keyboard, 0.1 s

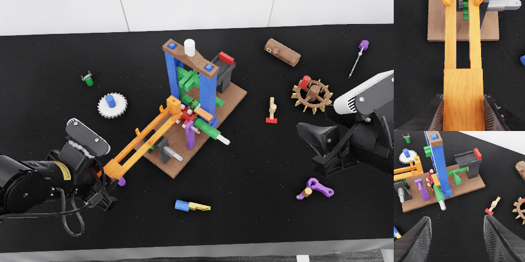R 166 409 228, -44 61 66, 84 2 54, 48. L -184 574 208, 25 90 36, 78 2 -62, 36. Camera 704, -2 88 47, 100 2 0

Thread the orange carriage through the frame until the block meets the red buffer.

L> x36
